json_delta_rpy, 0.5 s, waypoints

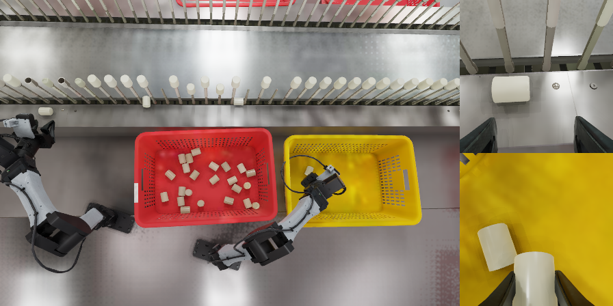R 416 -521 -48, 44 -19 -88, -42 -91 -2, 27. L 265 512 102, 82 24 -51, 29 -96 2, 56. Camera 202 -146 1081, 18 0 -98, 32 -95 6

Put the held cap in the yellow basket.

{"right": {"position": {"x": -11.9, "y": -4.6, "z": -16.3}, "rotation": {"roll": 0.2, "pitch": 2.6, "yaw": -0.7}, "grip": 0.21}, "left": {"position": {"x": 6.0, "y": 14.4, "z": -9.6}, "rotation": {"roll": 0.2, "pitch": 0.2, "yaw": 1.1}}}
